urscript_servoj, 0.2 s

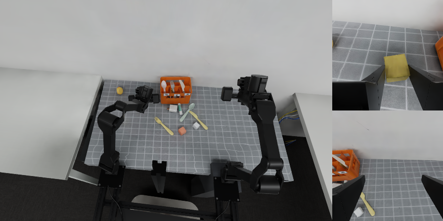R joints 1 70 75 -45 0 0, 351 -296 332, 76 0 -65, 2 -100 1, 86. L joints -21 114 57 10 -22 -22, 461 190 58, 73 11 -67, 16 -99 0, 31. Camera -154 29 1009, 48 1 -88, 7 -100 2
servoj([0.0151, 1.2203, 1.3043, -0.7903, 0.0061, -0.0053]) # right
rq_move(1) # right
servoj([-0.3723, 1.9865, 1.0034, 0.1750, -0.3821, -0.3793]) # left
rq_move(162) # left

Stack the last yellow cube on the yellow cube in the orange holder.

rq_move(0) # right
servoj([-0.3743, 1.9128, 1.1552, -0.0485, -0.3249, -0.3233]) # left
rq_move(175) # left
